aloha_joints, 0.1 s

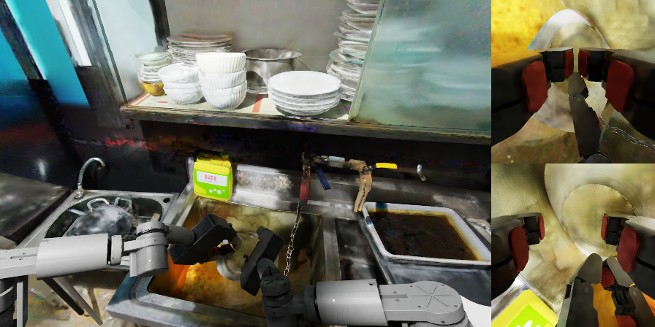R joints 145 -105 -19 53 15 -61 44, 702 -28 63, 71 8 -70, -63 53 -57, 106. L joints 26 80 9 -70 -46 39 -111, 691 55 68, 46 -39 -80, 33 -76 56, 19. Torso joints 570. Base. Head 0 35. Camera 131 0 876, 81 1 -58, 1 -100 0
[0.449, 1.396, 0.149, -1.221, -0.794, 0.675, -1.938, 0.18, 2.532, -1.830, -0.333, 0.922, 0.255, -1.057, 0.767, 1.00, 0.570, 0.000, 0.000, 0.000, 0.000, 0.618]

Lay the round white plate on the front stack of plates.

[0.448, 1.394, 0.149, -1.229, -0.792, 0.679, -1.938, 0.36, 2.539, -1.843, -0.337, 0.898, 0.274, -1.055, 0.740, 1.00, 0.570, 0.000, 0.000, -0.001, 0.000, 0.617]
